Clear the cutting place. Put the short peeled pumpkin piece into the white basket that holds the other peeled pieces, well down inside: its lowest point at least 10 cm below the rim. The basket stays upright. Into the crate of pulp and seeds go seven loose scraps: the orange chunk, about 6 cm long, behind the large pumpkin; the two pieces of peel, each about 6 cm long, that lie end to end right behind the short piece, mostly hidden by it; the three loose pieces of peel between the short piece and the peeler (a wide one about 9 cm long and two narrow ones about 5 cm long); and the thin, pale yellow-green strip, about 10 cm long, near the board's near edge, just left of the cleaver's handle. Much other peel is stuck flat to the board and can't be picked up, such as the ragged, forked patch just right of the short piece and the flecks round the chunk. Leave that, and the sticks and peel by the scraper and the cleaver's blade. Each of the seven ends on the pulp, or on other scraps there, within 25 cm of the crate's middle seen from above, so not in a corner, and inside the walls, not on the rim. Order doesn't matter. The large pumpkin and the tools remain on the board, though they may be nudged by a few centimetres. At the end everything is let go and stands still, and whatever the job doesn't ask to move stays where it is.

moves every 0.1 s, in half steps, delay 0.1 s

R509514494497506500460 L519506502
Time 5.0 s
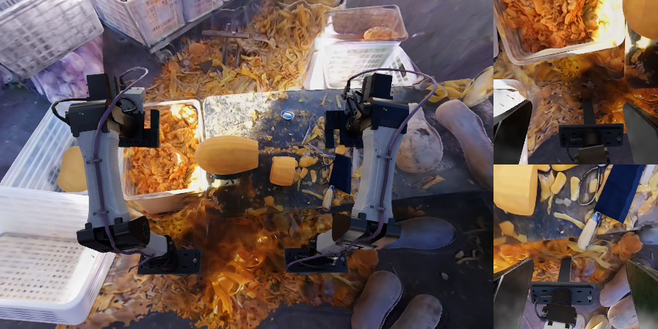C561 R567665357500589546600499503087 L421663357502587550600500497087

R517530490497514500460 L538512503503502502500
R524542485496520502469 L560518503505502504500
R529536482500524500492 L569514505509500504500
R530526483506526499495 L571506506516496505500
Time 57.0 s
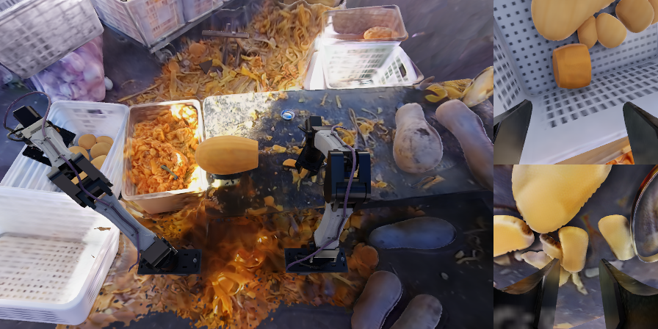C561 R556736370509599512587498451037 L320715379447581524530491595087

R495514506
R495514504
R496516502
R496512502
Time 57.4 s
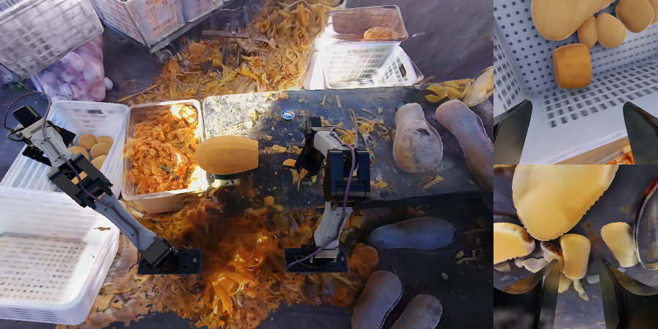C561 R555738371509599512587498450037 L320715379447581524530491595087

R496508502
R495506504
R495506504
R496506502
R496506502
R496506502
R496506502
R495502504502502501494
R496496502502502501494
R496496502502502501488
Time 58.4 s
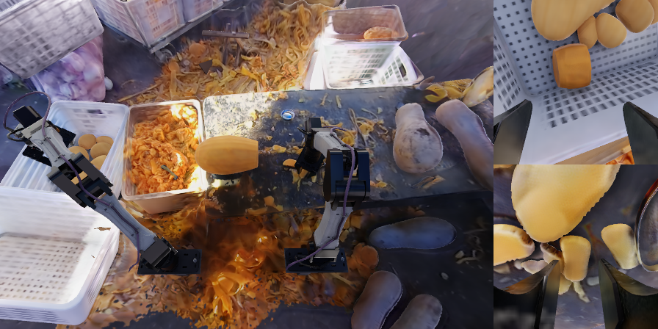C561 R555738371509599512587498450032 L320715379447581524530491595087

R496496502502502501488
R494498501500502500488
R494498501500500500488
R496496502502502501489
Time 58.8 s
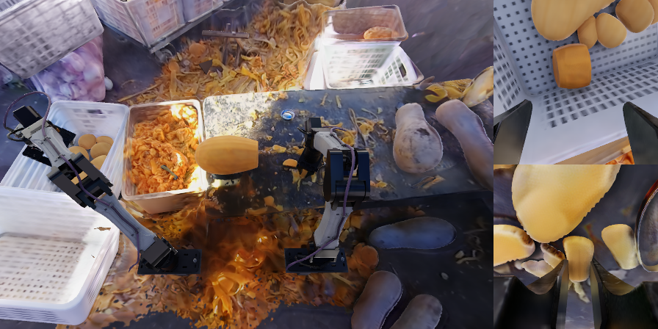C561 R556738371509599512587498450018 L320715379447581524530491595087

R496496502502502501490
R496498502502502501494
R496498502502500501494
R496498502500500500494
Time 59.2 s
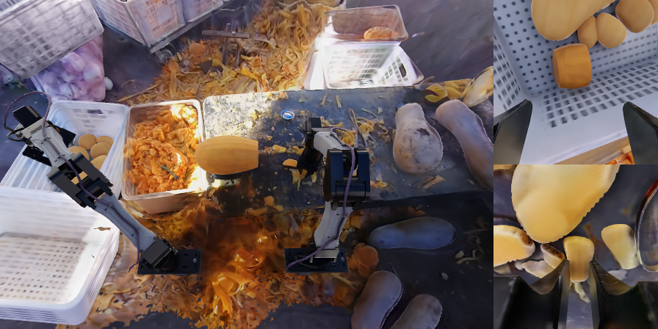C561 R555738371509599512586498450018 L320715379447581524530491595087

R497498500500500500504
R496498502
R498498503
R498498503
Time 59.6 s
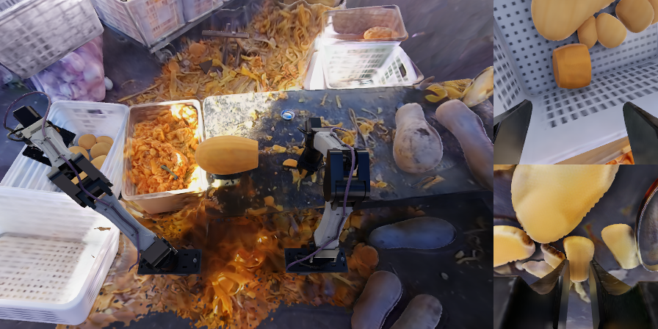C561 R555738371509599512586498450018 L320715379447581524530491595087

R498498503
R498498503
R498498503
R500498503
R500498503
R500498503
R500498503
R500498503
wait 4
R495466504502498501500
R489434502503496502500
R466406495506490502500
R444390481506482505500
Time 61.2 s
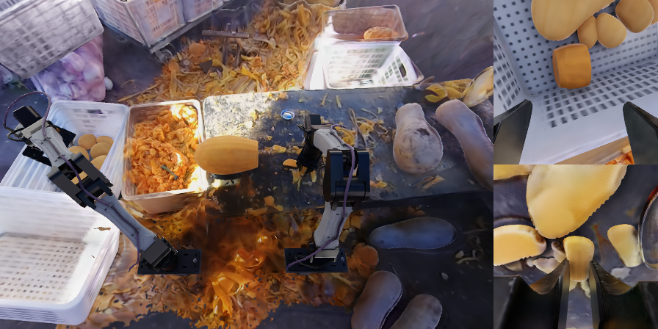C561 R554732374509598516587500451018 L320715379447581524530491595087

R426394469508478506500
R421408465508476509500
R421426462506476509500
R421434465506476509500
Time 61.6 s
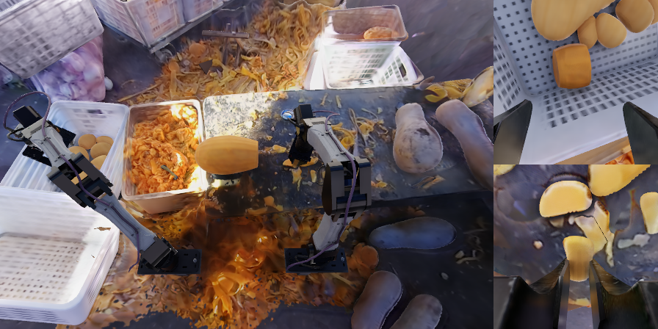C561 R542718373505597524593504463018 L320715379447581524530491595087

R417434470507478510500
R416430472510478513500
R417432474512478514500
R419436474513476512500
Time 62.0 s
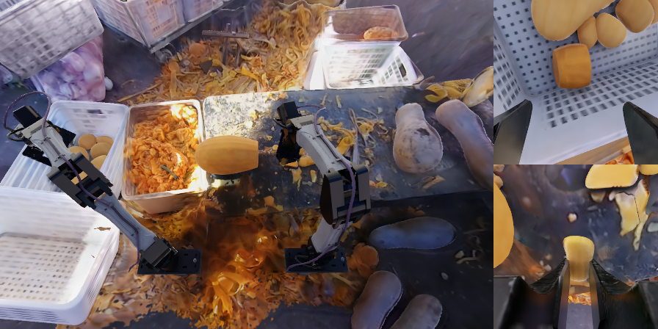C561 R528710371499595530597509477018 L320715379447581524530491595087

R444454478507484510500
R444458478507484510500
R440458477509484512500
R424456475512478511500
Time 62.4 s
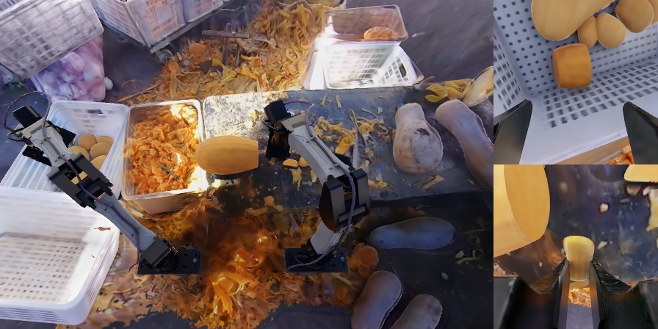C561 R518706370493594534598512487018 L320715379447581524530491595087

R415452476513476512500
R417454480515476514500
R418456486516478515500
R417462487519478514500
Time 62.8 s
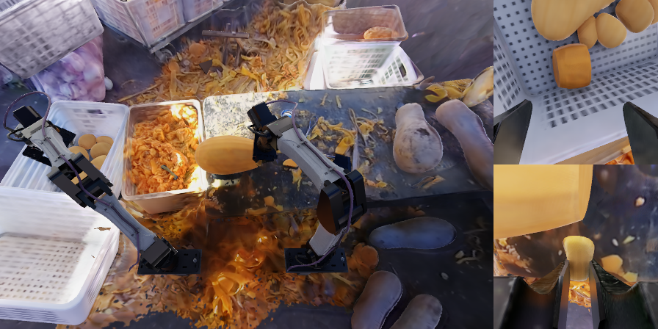C561 R505702365486592536599514501018 L320715379447581524530491595087

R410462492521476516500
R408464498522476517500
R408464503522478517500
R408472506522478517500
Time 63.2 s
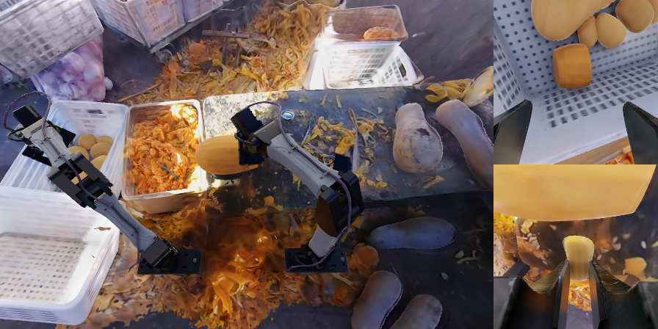C561 R492699362477589540597519516018 L320715379447581524530491595087

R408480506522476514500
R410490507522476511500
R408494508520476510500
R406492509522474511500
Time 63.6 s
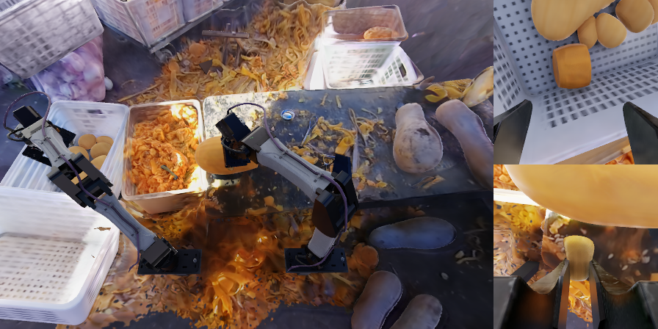C561 R479699359468585542593522528018 L320715379447581524530491595087

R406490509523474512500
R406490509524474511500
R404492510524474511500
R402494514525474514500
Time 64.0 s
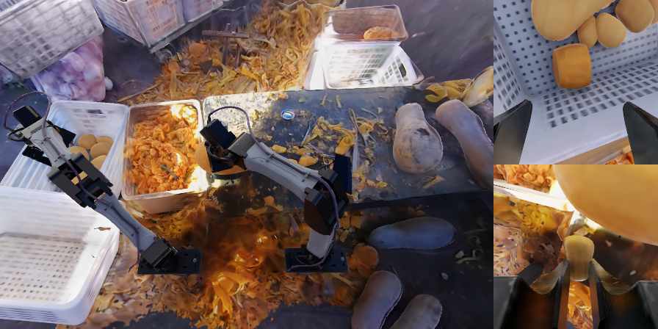C561 R466699357459581543588522542018 L320715379447581524530491595087

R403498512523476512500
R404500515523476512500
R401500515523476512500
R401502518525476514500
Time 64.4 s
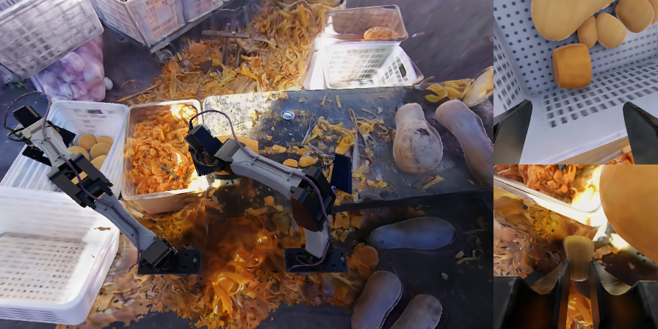C561 R453702356452577543582522553018 L320715379447581524530491595087

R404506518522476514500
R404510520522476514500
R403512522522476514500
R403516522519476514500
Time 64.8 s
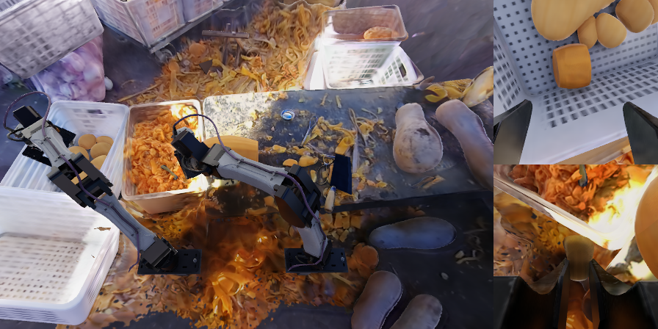C561 R441707358446572543576519562018 L320715379447581524530491595087

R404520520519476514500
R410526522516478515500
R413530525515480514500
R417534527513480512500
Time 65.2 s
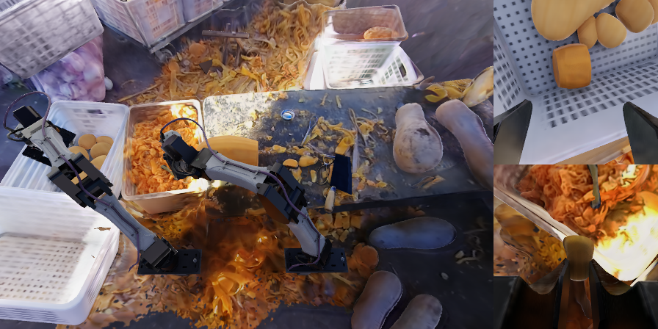C561 R430714361442569543571517568018 L320715379447581524530491595087

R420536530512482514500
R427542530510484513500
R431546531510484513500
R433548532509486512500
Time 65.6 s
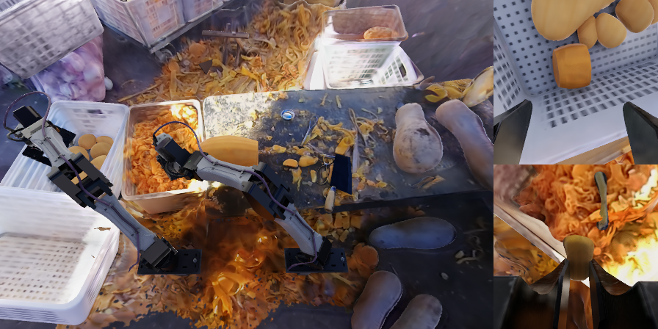C561 R422724365440567543568516572018 L320715379447581524530491595087

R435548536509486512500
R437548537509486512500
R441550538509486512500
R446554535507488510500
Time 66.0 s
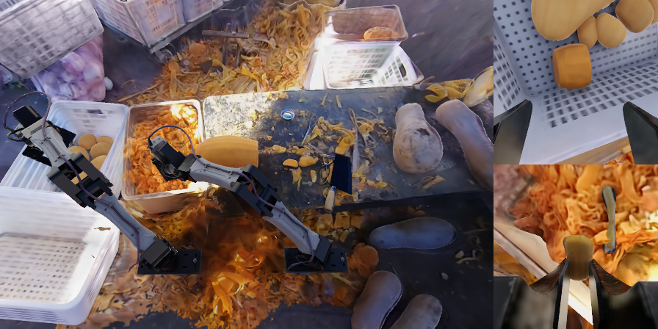C561 R414733369437566541565515574018 L320715379447581524530491595087

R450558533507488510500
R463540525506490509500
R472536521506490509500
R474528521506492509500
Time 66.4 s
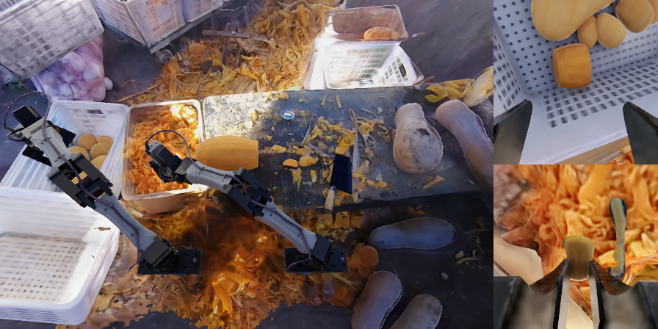C561 R409743371436566540564515576018 L320715379447581524530491595087

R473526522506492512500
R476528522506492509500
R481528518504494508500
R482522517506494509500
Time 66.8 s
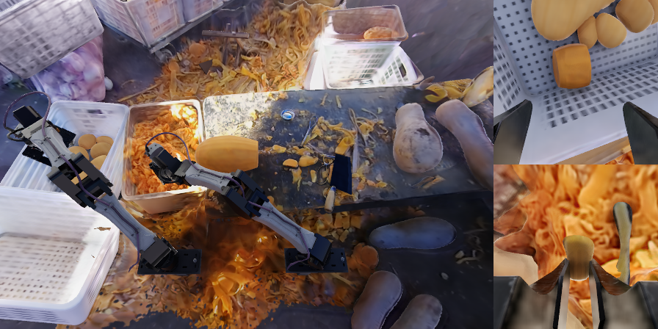C561 R407748372435565540563515576018 L320715379447581524530491595087

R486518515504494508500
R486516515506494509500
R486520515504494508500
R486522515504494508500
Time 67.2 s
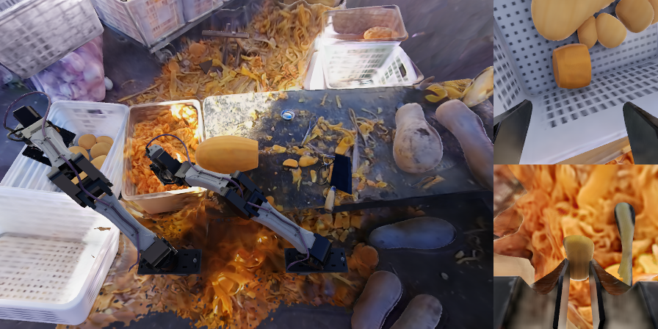C561 R406750372435564540563515576018 L320715379447581524530491595087

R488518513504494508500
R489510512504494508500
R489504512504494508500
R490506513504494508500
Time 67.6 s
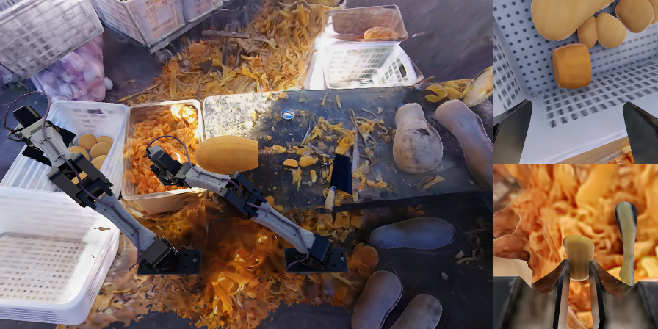C561 R406752372435564540563515576018 L320715379447581524530491595087

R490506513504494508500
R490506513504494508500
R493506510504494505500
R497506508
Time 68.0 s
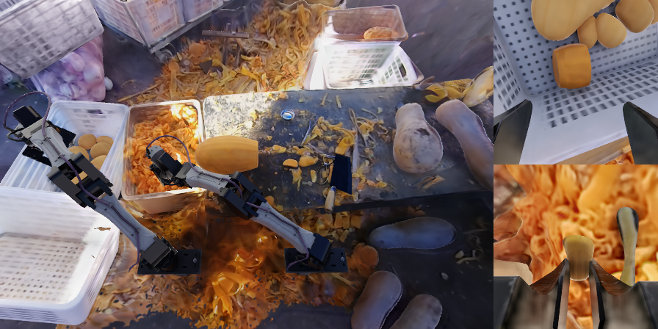C561 R405752373433562540561516578018 L320715379447581524530491595087

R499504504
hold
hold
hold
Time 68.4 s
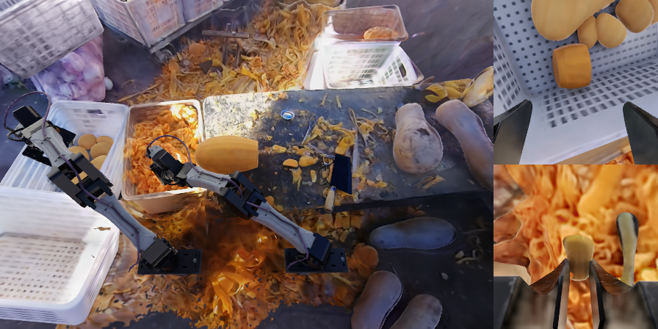C561 R404752374431561539559516579018 L320715379447581524530491595087

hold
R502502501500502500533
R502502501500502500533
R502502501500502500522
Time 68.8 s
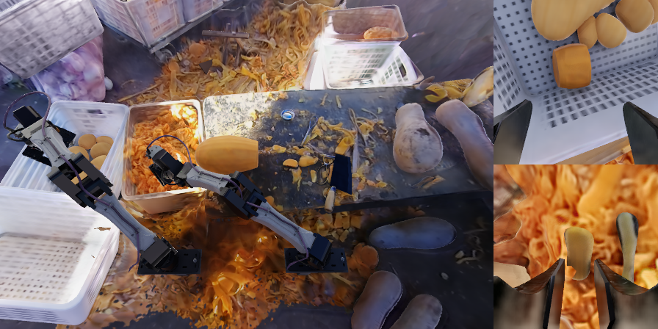C561 R404752374431561539560516579049 L320715379447581524530491595087

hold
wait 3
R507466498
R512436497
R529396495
